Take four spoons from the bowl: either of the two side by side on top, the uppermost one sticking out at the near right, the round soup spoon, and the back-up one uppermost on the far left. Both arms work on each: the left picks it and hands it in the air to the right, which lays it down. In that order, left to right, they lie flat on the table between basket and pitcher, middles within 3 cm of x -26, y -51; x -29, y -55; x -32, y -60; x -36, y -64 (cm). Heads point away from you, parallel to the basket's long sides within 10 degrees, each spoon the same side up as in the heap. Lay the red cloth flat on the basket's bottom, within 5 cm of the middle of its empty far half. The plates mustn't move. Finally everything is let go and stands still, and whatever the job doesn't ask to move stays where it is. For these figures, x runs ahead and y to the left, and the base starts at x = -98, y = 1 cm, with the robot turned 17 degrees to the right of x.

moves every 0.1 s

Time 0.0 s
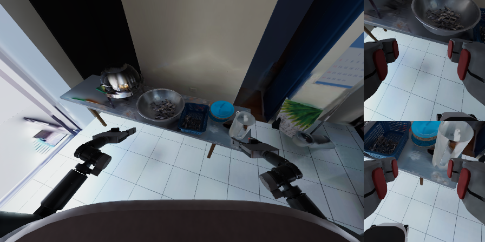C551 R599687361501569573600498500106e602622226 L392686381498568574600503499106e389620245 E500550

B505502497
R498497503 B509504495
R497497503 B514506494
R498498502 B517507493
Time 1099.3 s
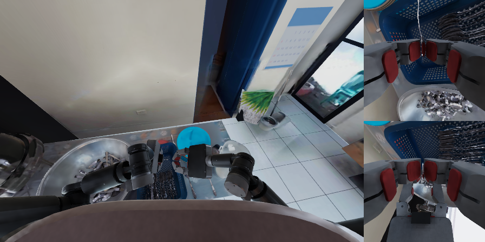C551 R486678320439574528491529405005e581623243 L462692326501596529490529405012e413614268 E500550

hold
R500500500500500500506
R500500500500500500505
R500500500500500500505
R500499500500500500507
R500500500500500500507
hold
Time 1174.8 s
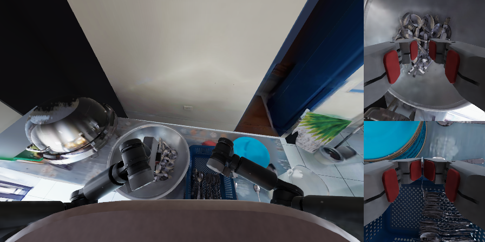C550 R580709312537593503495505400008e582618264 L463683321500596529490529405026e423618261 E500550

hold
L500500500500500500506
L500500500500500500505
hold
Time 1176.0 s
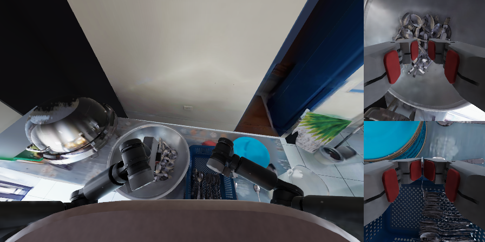C550 R580709312537593503495505400008e582618264 L463683321500596529490529405026e423618261 E500550

L500500500500500500505
hold
hold
L500500500500500500508
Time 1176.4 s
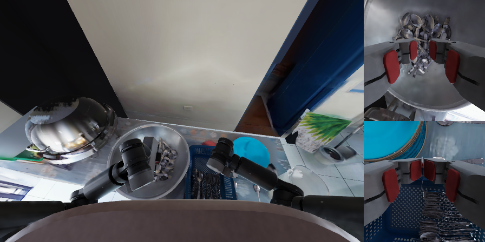C550 R580709312537593503495505400008e582618264 L463683321500596529490529405031e423618261 E500550

hold
hold
L500500500500500500506
hold
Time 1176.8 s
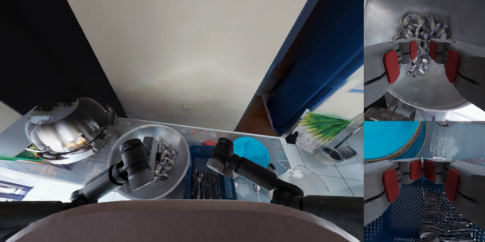C550 R580709312537593503495505400008e582618264 L463683321500596529490529405029e423618261 E500550

hold
hold
L500500500500500500507
hold
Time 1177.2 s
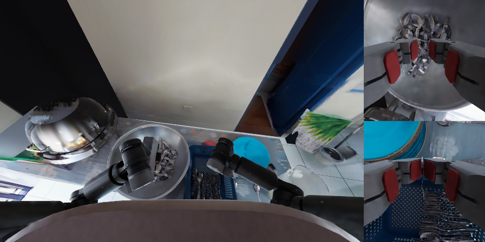C550 R580709312537593503495505400008e582618264 L463683321500596529490529405025e423618261 E500550

hold
L500499500500500500508
hold
hold
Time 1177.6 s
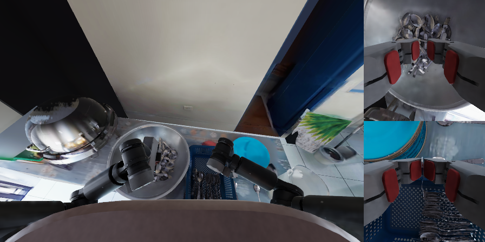C550 R580709312537593503495505400008e582618264 L463683321500596529490529405023e423618261 E500550

L500500500500500500505
hold
hold
hold
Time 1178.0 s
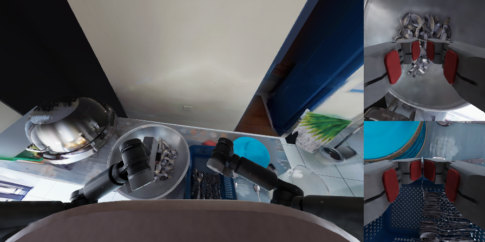C550 R580709312537593503495505400008e582618264 L463683321500596529489529405026e423618261 E500550

L500500500500500500508
hold
hold
L500500500500500500505
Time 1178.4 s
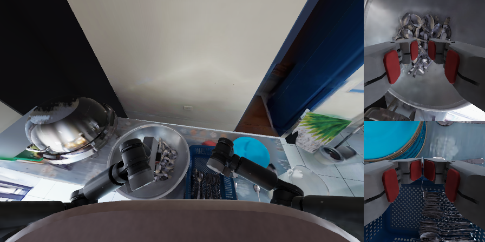C550 R580709312537593503495505400008e582618264 L463683321500596529489529405029e423618261 E500550

L500500500500500500505
hold
hold
L500499500500500500507
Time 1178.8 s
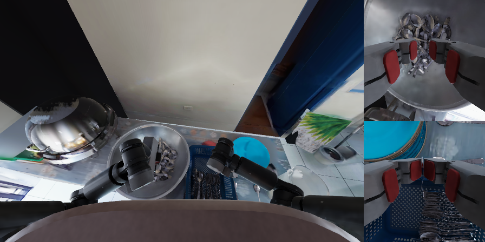C550 R580709312537593503495505400008e582618264 L463683321500596529489529405031e423618261 E500550

hold
hold
L500500500500500500505
L500500500500500500505
